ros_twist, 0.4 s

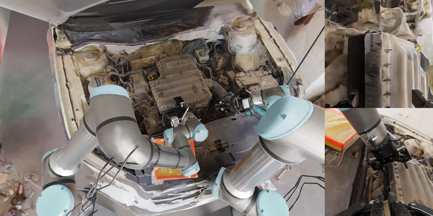R 488 -285 140, 14 80 -58, 77 28 57, 13. L 551 -69 54, 83 30 -47, 44 15 89, 88. Camera -86 24 983, 55 -1 -84, 1 -100 2

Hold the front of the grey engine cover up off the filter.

right_twist: {linear: {x: 0.000, y: 0.000, z: 0.000}, angular: {x: 0.00, y: 0.00, z: 0.00}}
right_gripper: {position: 0.013}
left_twist: {linear: {x: 0.008, y: 0.003, z: -0.001}, angular: {x: 0.00, y: 0.00, z: 0.00}}
left_gripper: {position: 0.088}
